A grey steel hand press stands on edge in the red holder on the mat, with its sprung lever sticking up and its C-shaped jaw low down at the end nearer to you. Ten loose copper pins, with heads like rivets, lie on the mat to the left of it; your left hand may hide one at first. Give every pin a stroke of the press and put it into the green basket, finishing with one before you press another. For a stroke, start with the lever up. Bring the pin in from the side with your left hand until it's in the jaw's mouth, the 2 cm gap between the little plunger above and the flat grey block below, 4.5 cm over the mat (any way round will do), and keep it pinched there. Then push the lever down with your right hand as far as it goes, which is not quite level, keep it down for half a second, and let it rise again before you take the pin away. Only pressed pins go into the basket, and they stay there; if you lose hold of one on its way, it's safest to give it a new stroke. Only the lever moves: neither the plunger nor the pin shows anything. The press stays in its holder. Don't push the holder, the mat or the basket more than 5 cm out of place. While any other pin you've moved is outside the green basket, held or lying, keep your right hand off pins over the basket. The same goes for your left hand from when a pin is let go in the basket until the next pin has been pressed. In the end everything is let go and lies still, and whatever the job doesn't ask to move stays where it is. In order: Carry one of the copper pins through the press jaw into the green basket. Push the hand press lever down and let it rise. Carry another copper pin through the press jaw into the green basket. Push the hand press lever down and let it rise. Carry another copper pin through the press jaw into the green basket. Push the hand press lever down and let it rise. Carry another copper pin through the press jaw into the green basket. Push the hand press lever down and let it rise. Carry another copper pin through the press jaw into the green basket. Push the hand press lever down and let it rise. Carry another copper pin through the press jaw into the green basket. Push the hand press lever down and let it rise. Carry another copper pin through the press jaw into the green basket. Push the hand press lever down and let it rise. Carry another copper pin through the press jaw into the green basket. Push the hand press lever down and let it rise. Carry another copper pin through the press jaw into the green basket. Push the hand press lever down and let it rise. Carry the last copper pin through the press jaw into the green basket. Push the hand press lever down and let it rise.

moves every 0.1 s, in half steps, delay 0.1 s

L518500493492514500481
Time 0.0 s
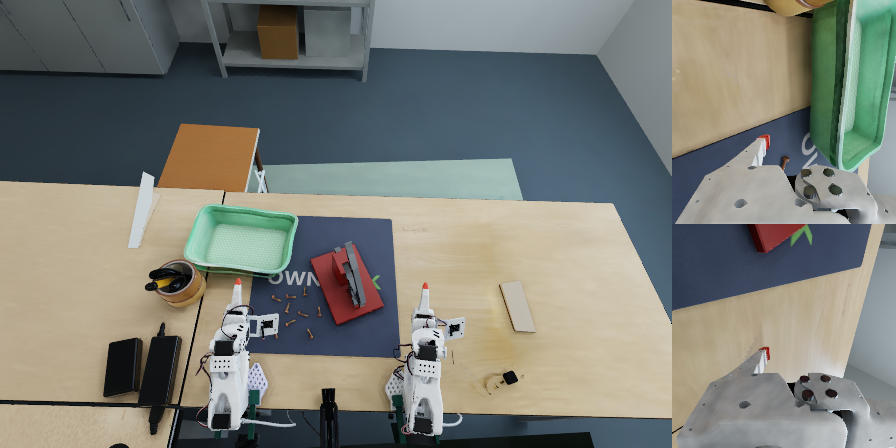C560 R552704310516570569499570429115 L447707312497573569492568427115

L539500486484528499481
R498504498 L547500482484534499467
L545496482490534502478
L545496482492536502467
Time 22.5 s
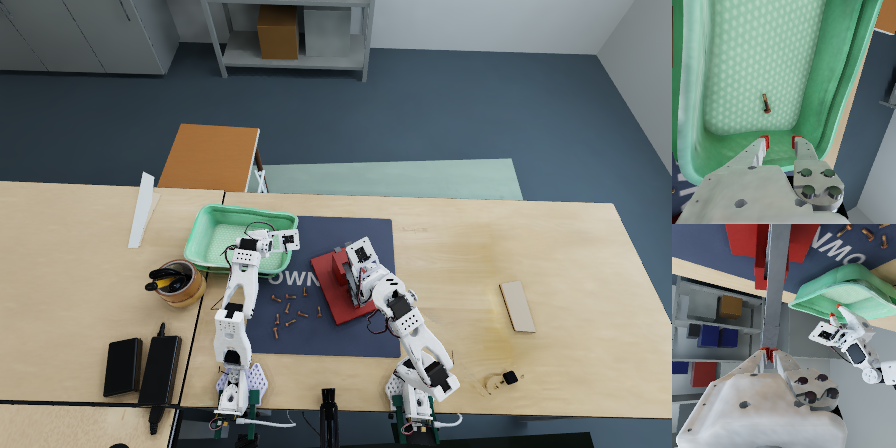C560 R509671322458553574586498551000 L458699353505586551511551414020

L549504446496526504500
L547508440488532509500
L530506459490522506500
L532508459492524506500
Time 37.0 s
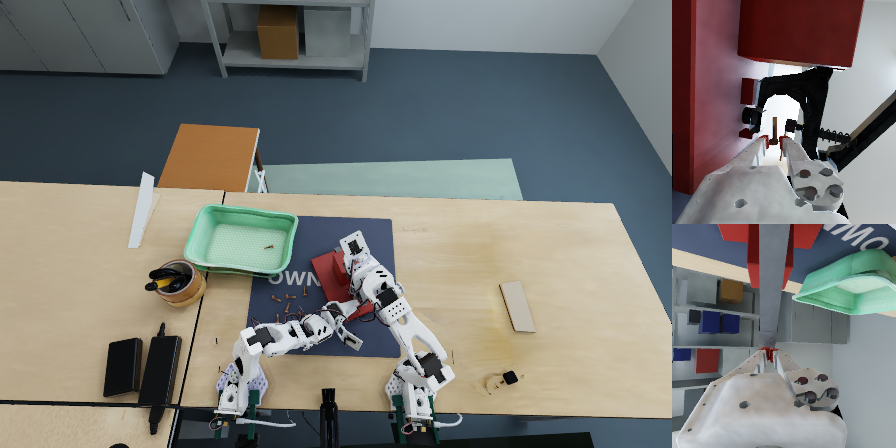C560 R505677332456544578587498550000 L518705315584520551488597481009

R502544506488502493500
R502542506488502493500
R502542506488502493500
R504542504488502493500
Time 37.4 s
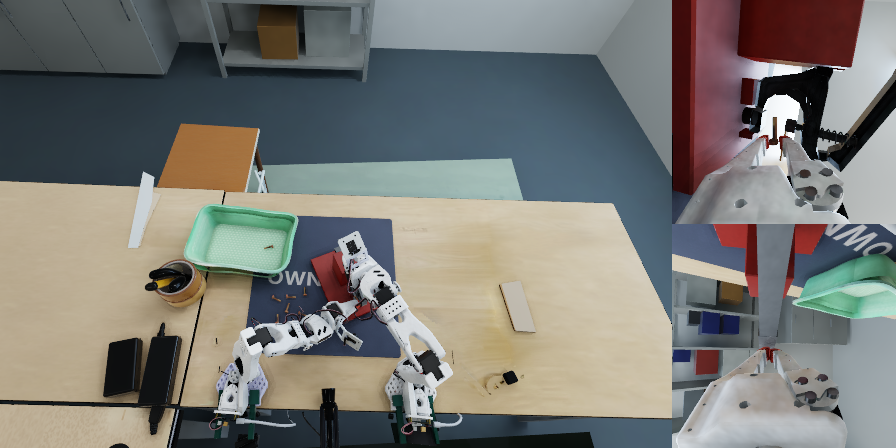C560 R505680333456544578587498550000 L518705315584520551488597481009

R504542504490502494500
R504538502490502494500
R504532500488502493500
R506528498488502493500
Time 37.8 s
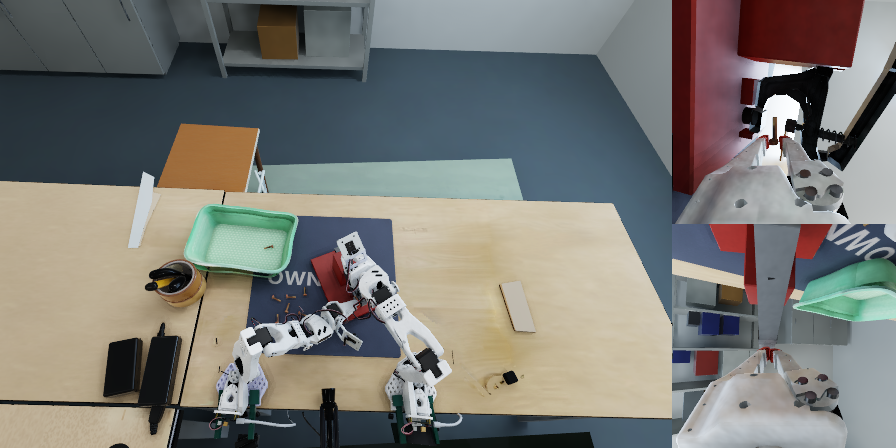C560 R504682334456544578587498550000 L518705315584520551488597481009

R506528498490502494500
R506528498490502494500
R504528498490502494500
R504520500492502496500
R504512500494500496500
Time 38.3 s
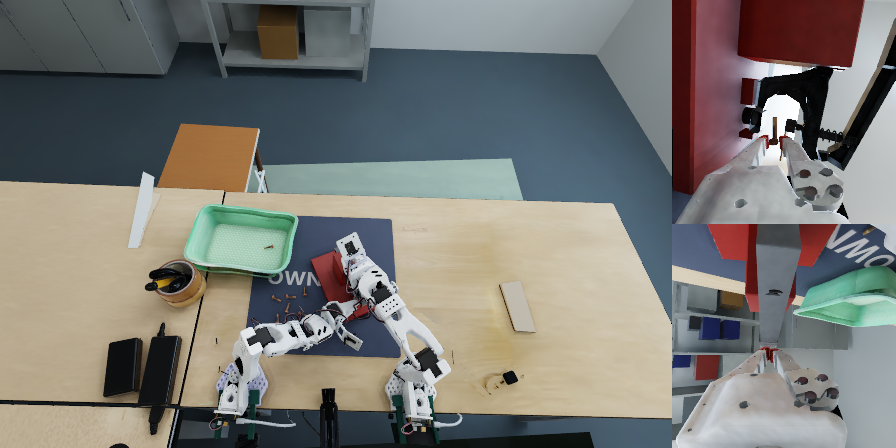C560 R504684334457546577587498550000 L518705315584520551488597481009

R502508498
R502508498
R502506500
R502506500
R500504500
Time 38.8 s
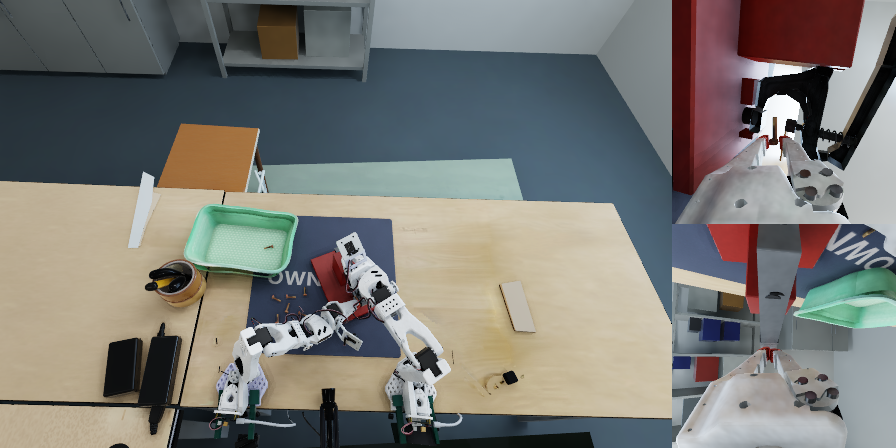C560 R504684334457547577587498550000 L518705315584520551488597481009

R500504500
R500504500
R500504500
hold
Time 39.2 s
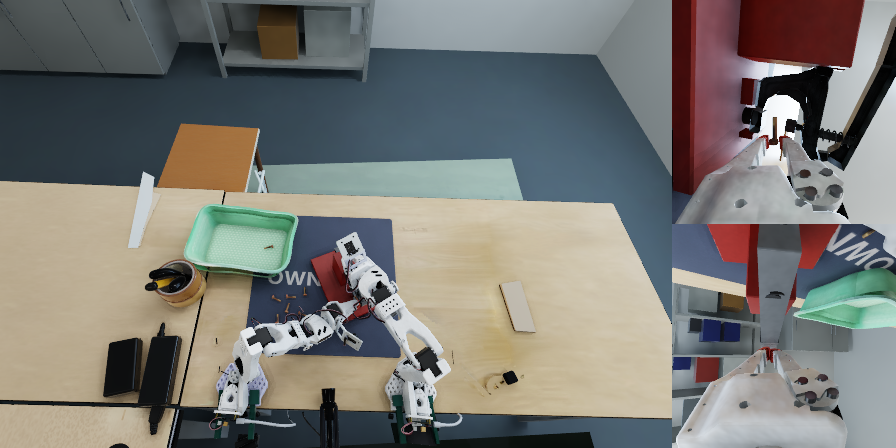C560 R505684334457547577587498550000 L518705315584520551488597481009

R504474490
R509446478
R507444482506500504500
R505430476514498509500
R508416462516496509500
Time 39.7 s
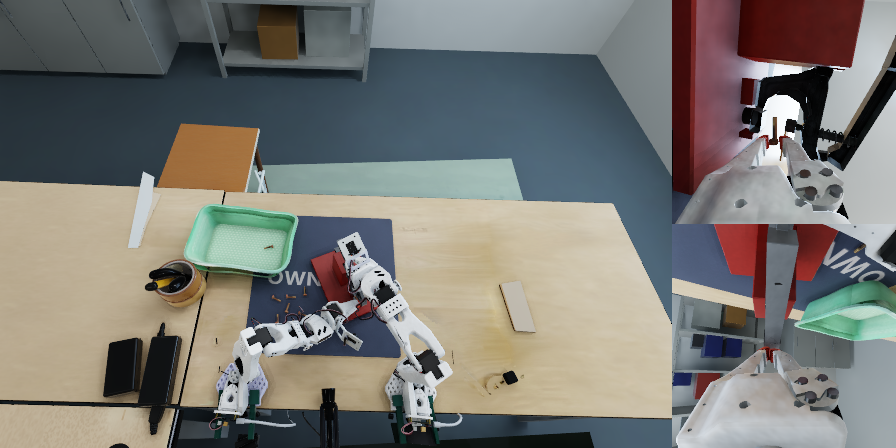C560 R507683330461557572587497549000 L518705315584520551488597481009

R508422466518496511500
R503432472518496511500
R505438472516496509500
R501448482516496509500
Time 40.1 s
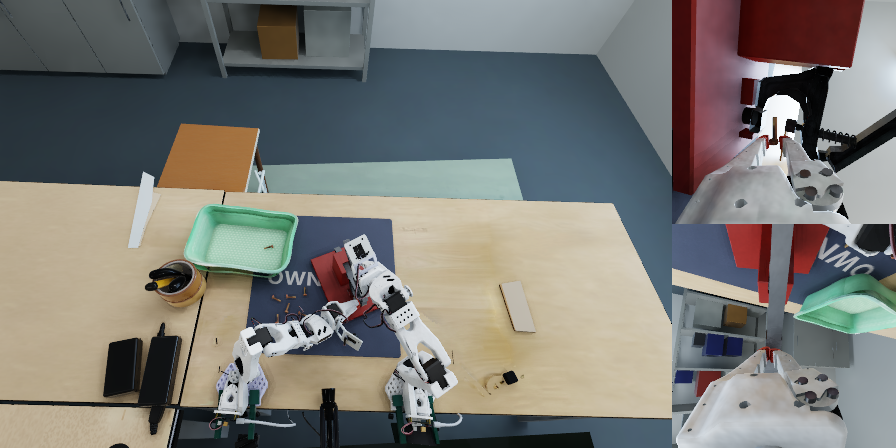C560 R510675325461557572587497549000 L518705315584520551488597481009

R496460492516496511500
R494468496514498511500 L480496495
R494466496516498511500 L460492490500496502492
R496466496516496509500 L442488495497490512492
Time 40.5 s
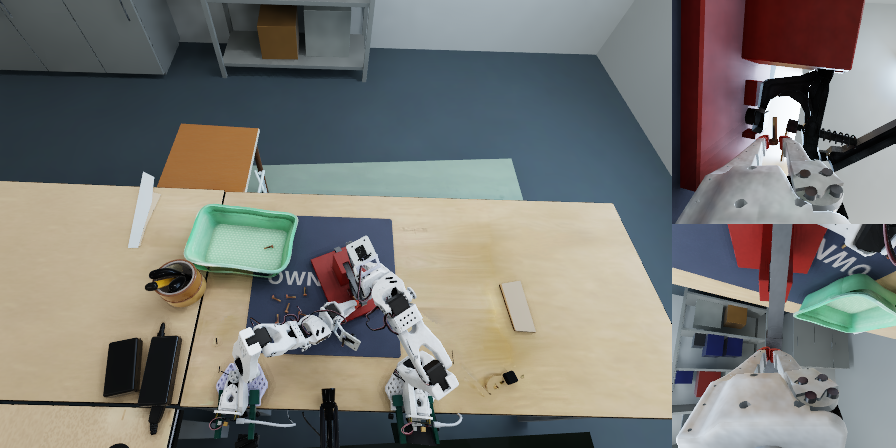C560 R511674323461557572587497549000 L516705315583521551487597480009

R494466494516496509500 L436484505495486520492
R496474496512498509500 L433480517491480518492
R498482498508500506500 L435476525493478516492
R500488500506498502500 L461482516498486510492
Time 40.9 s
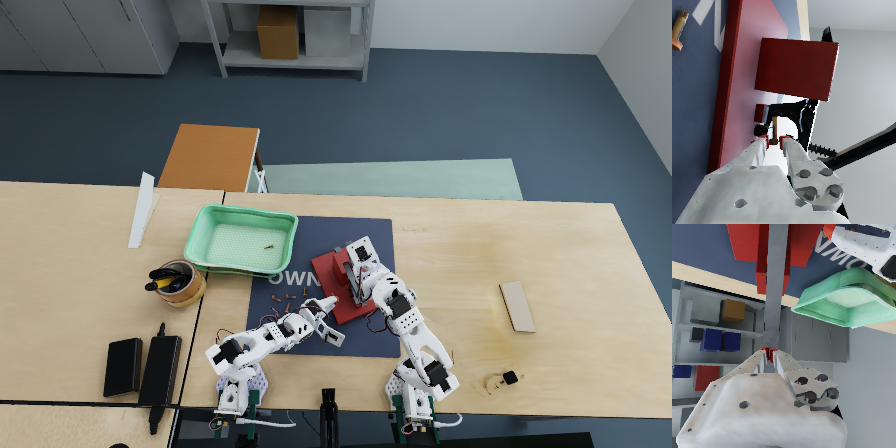C560 R510672323459554573587498550000 L503702318573533560480594472009

R500494498 L465480520498484506492
R500496500 L452478532493476512492
L461476528498482508492
L463476528498480506492
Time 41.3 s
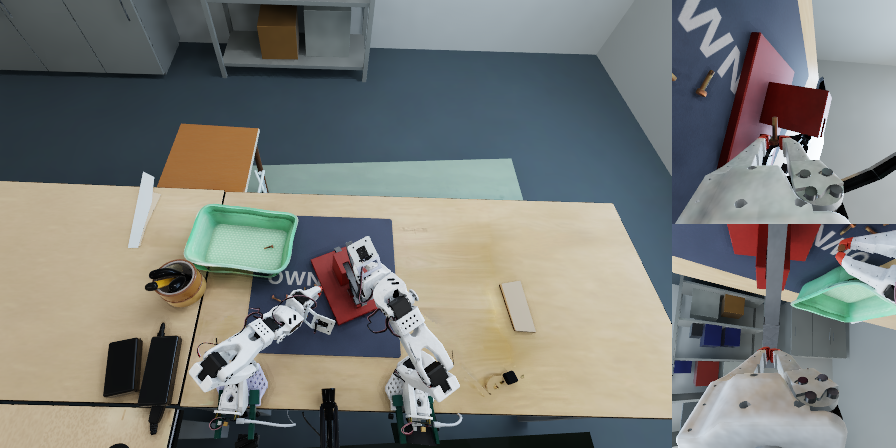C560 R510671323458552574587498550000 L494700322562542566477591464009

L448480536494474510492
L461480528498480506492
L461486528496480508492
L446492535489474512492
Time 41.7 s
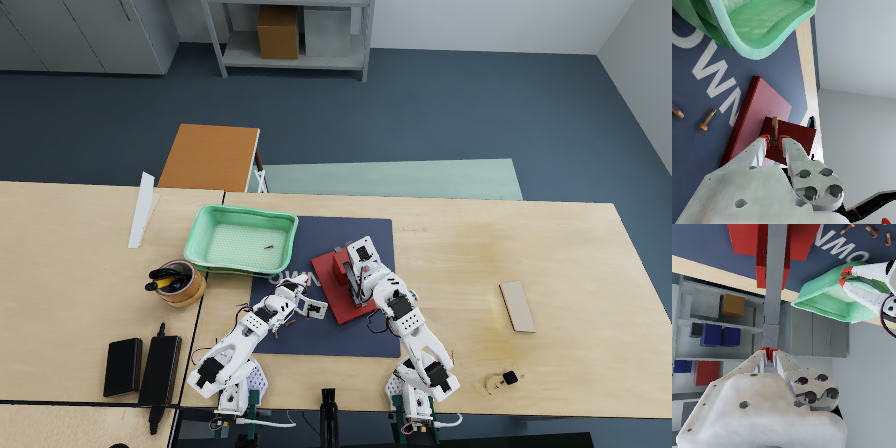C560 R510670323458552574587498550000 L485697329547549573478587456009

L459492526494480508492
L461498526492482508492
L448500534488476509492
L457498528490480508492
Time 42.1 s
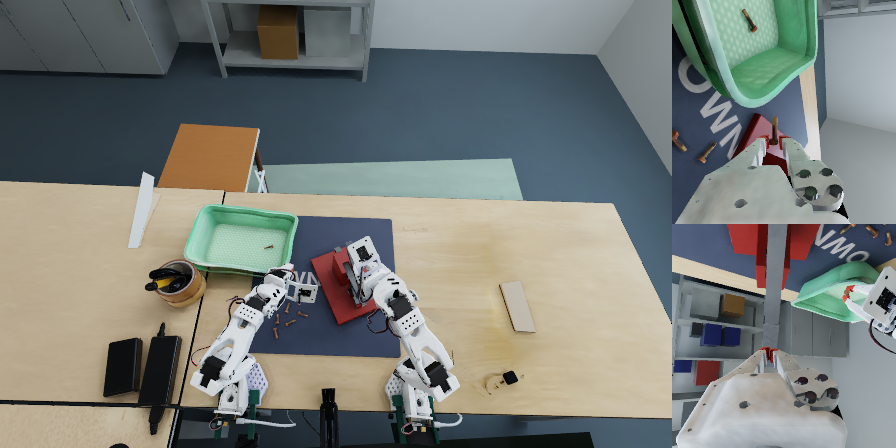C560 R510670323458552574587498550000 L475695336532555577482583448009

L459498528490482508492
L446502535488478507492
L453502530488480505492
L455504528488482505492
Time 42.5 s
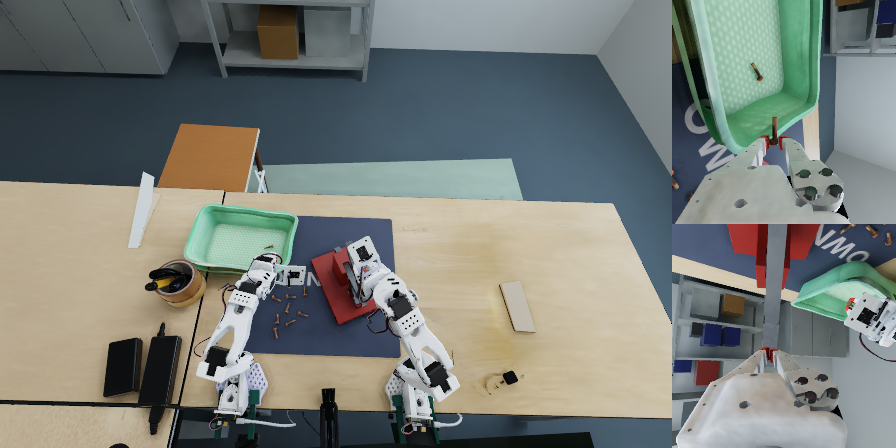C560 R510670323458552574587498550000 L464695342517562577488578439009

L446508535486480505492
L448510534486480505492
L452516534486484503492
L450526536486484503492
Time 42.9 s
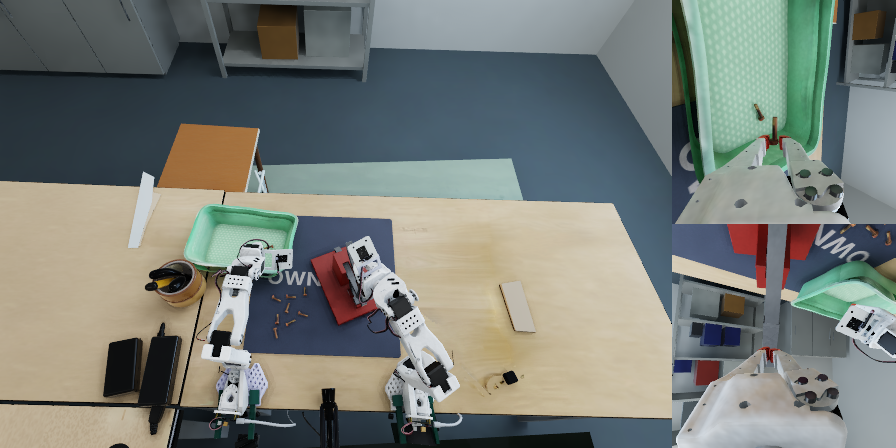C560 R510670323458552574587498550000 L454697349504569572495572431009

L450530536484484503492
L461542530482490503492
L471554529482494503492
L481546519484496501492
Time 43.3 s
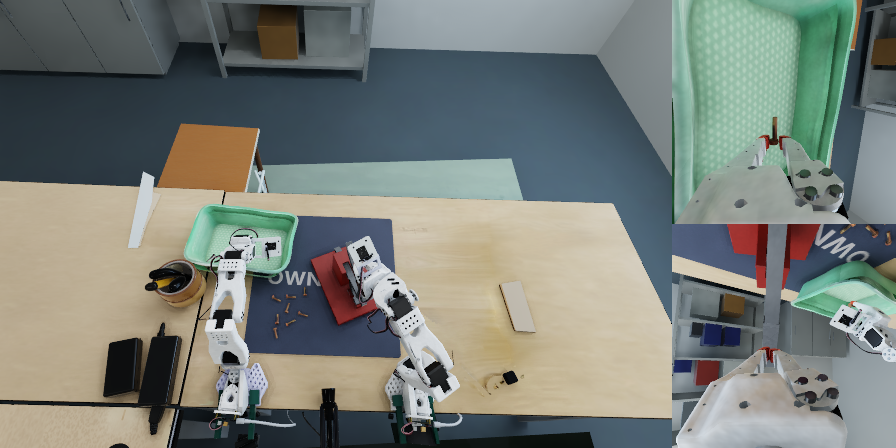C560 R510670323458552574587498550000 L444704356496577564501564423009

L491536512482500501493
L496532508478504501492
L498524504484502501492
L500504502
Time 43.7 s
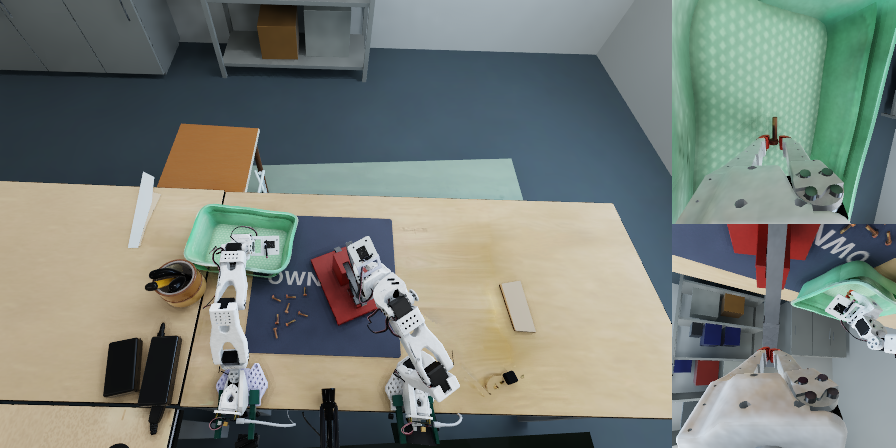C560 R510670323458552574587498550000 L442712359495585553501553415009

L500498498500502500514
L500500498498502500513
L500498498498502500510
hold
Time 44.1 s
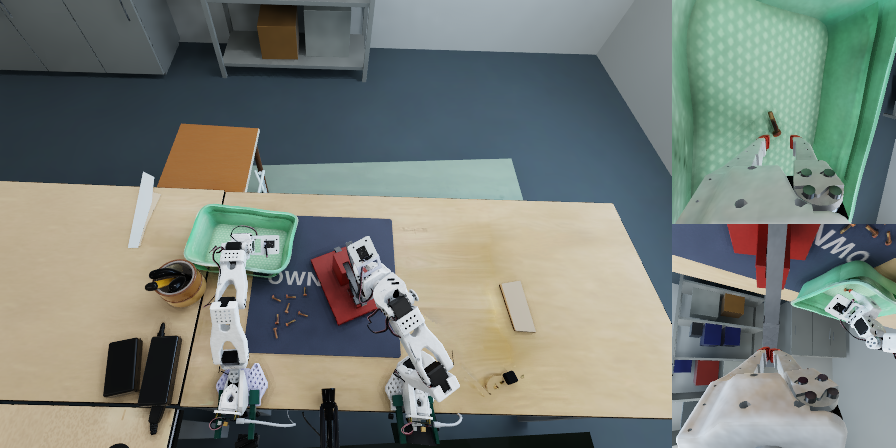C560 R510670323458552574587498550000 L442713359495585552501552415019

hold
hold
hold
L500476496502500500500
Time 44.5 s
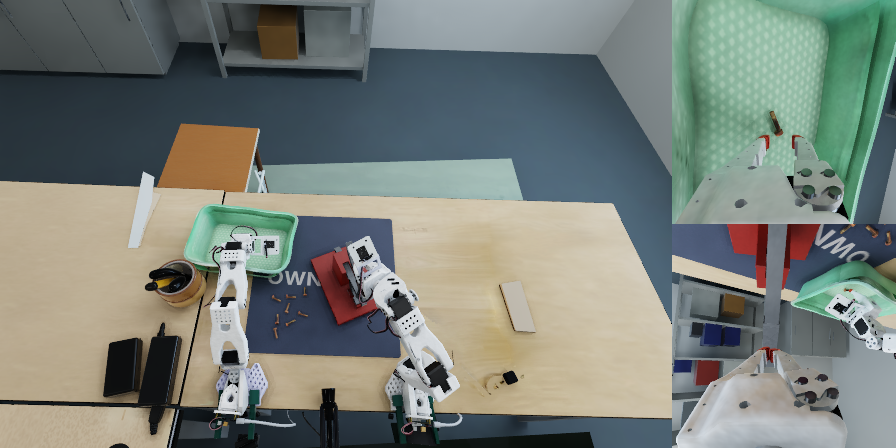C560 R510670323458552574587498550000 L442713359495585552501552414020

L502458492
L502452494
L500460496
L502466494
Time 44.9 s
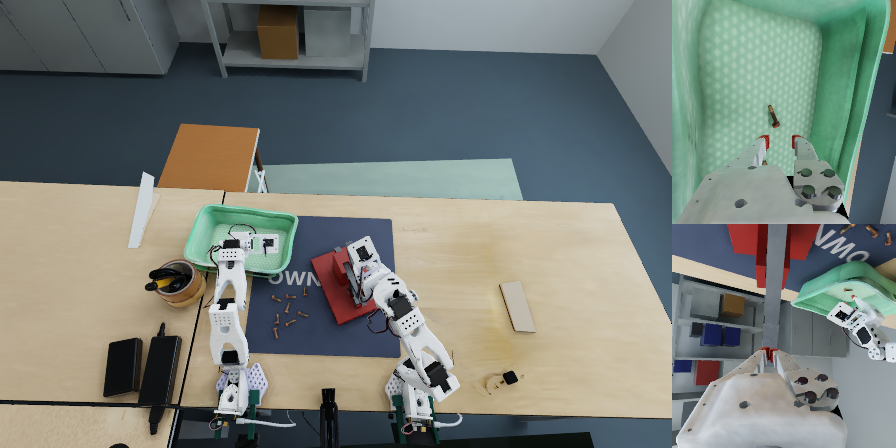C560 R510670323458552575587498550000 L443707357495586550501551414020

L502468494
L502474496
L500478496
L500478498
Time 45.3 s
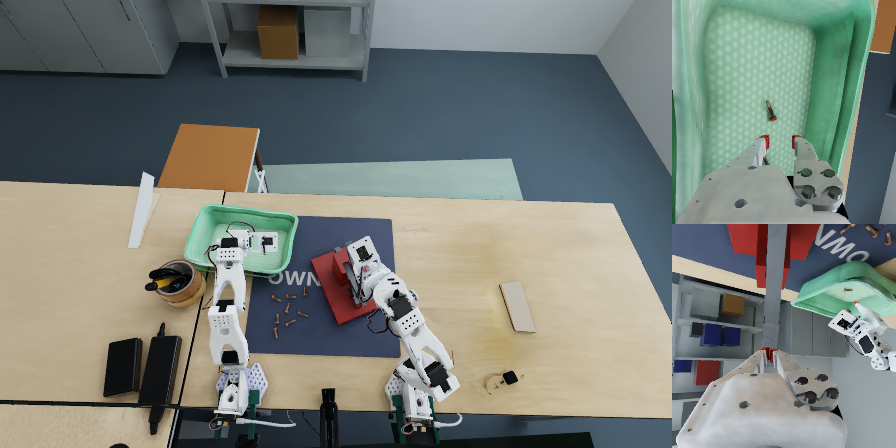C560 R510670323458552575587498550000 L443703356495586550501550414020

L500478496
L500478496
L502480498
L502486500
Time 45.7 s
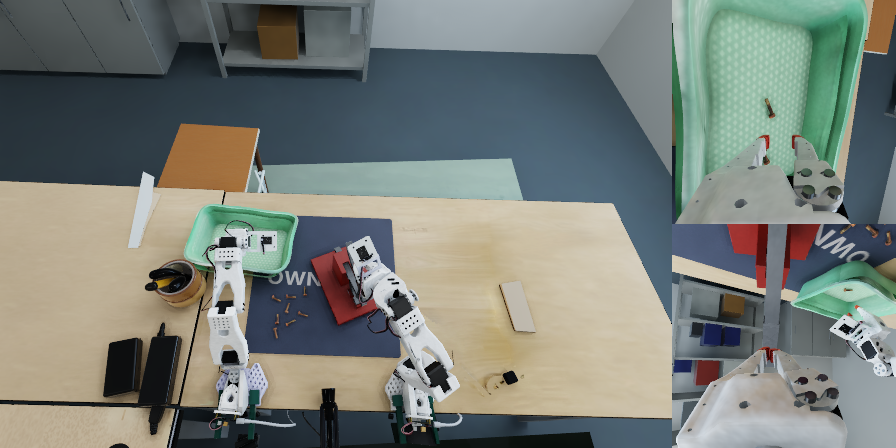C560 R510670323458552575587498550000 L443700355495586551501551414020

L500492502
L500496500
L502496500
L502496500
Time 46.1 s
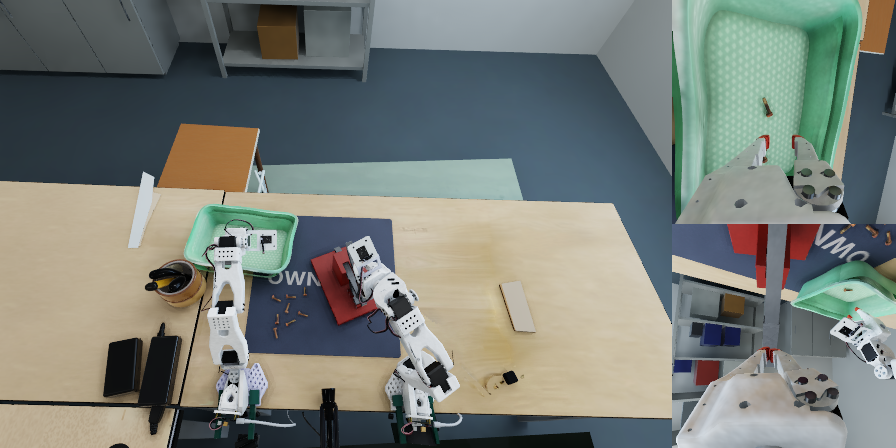C560 R510670323458552575587498550000 L443699355495586551501551414020

L500496500
hold
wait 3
L525498487502508500500
L549496472504518500500
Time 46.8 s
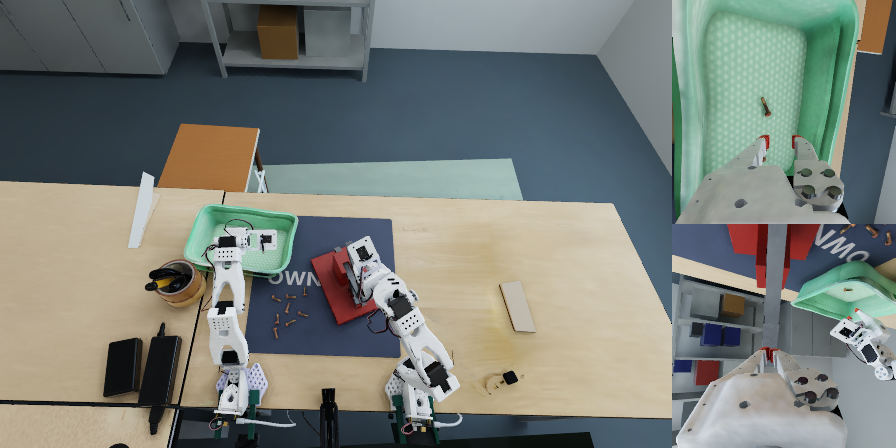C560 R510670323458552575587498550000 L443698355495585552501552415020

L560498459500522500500
L558502455496524500500
L548500462498520502500
L546504462492526506500
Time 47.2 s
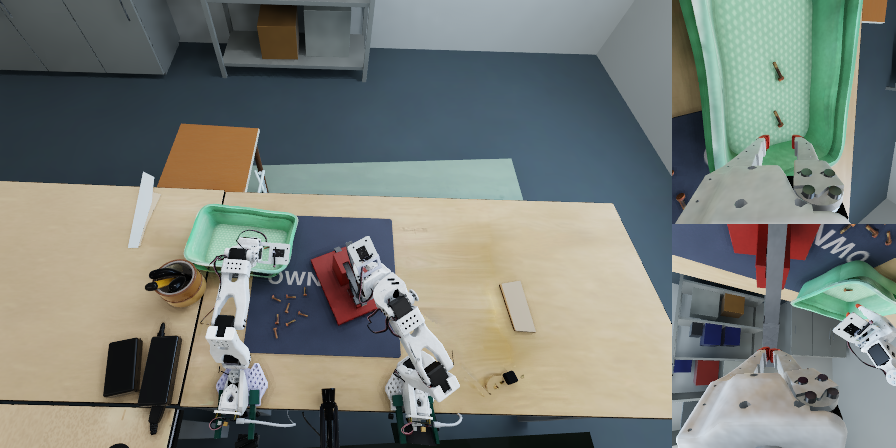C560 R510670323458552575587498550000 L454697347503585553489553416020

L548506456488532509500
L550506454486536509500
L548506458488536509500
L544508464490536510500
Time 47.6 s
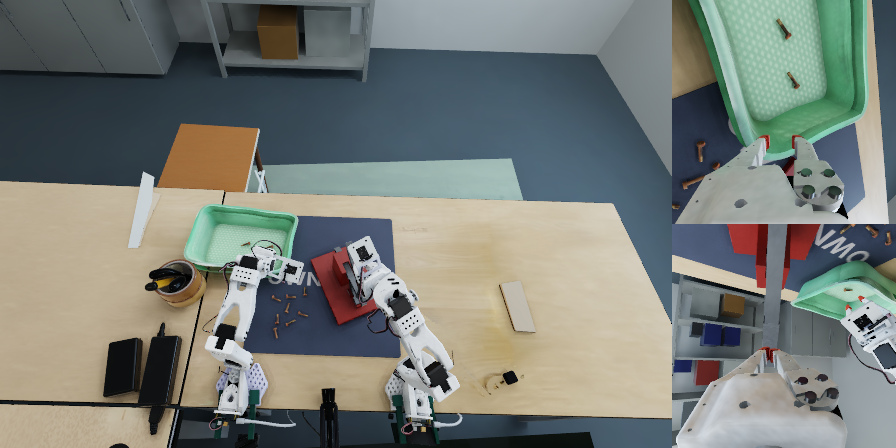C560 R510670323458552575587498550000 L462697340508588547470547417020

L540512466489536512500
L535516470487534511500
L533518474485534513500
L529522475485534513500
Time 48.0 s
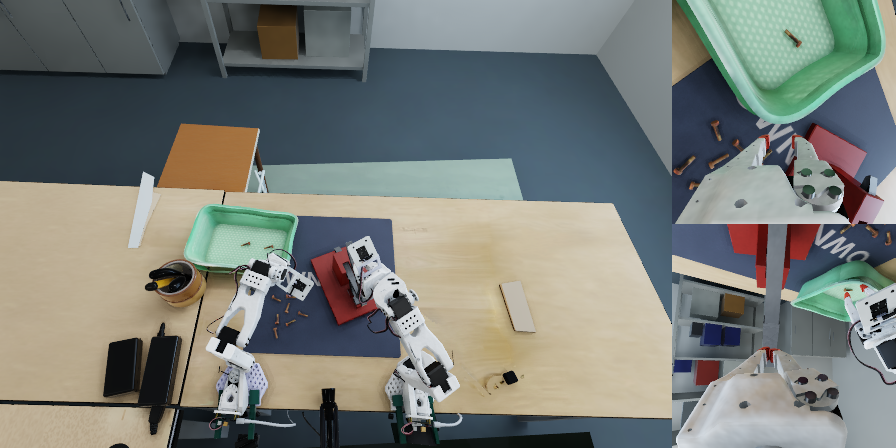C560 R510670323458552575587498550000 L471699334513592538446539425020

L527524477487534513500
L523528479485534515500
L521530481483534515500
L521530483485534515500
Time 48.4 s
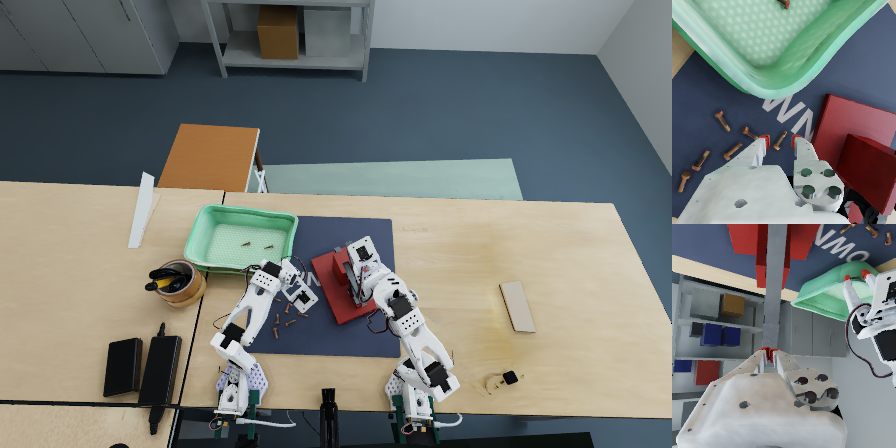C560 R510670323458552575587498550000 L476703329512595527426527439020

L519528485485534513500
L517528485483532515500
L515528485483532515500
L515528487483534513500
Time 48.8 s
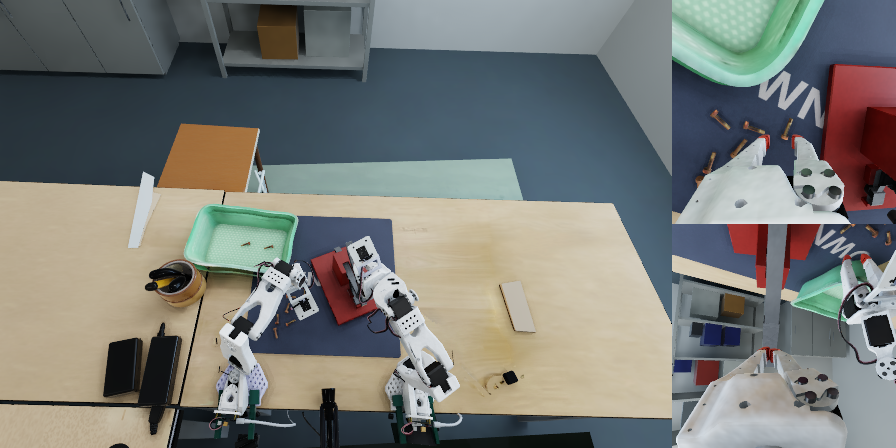C560 R510670323458552575587498550000 L480708326507599514410512459020

L513528487483534513500
L511528488483532513500
L511528488483530513500
L506518492490518508500
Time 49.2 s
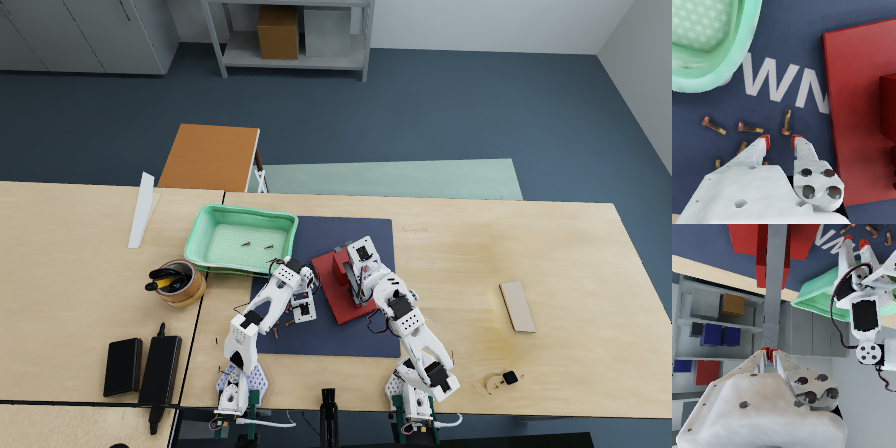C560 R510670323458552575587498550000 L483713324501600502402501481020

L504516496496508504500
L502520498
L502522498498504502500
L502518496496504502500
